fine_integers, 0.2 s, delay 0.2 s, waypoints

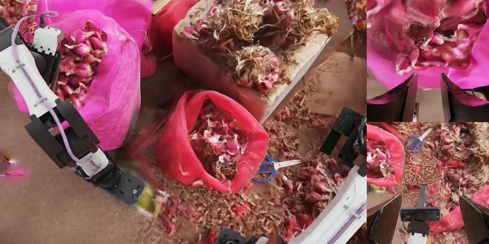R 272 -278 618, 47 -2 -88, -2 -100 1, 87. L 130 471 481, 31 4 -95, 19 -98 2, 33. Camera -68 -54 1385, 29 16 -94, 48 -88 0
27207,-27773,61796,30321,-294,7558,8700,12952,47124,48070,-30799,-2967,-5024,3270

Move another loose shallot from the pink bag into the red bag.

27183,-27763,61811,30325,-286,7558,8700,13537,49588,48193,-29652,-2188,-5737,3228
